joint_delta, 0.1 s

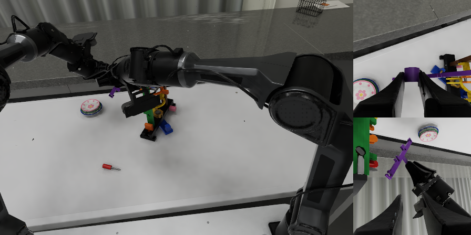R joints 55 102 -84 -52 32 -114, 367 78 240, 80 39 -46, -43 90 1, 22. L joints -8 112 -94 -36 46 32, 487 151 155, 48 -44 -76, -43 -87 23, 20. Camera -172 -31 582, 72 -4 -70, -9 -99 -4

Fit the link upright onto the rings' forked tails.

R500500500499500501499 L491495527476492508480
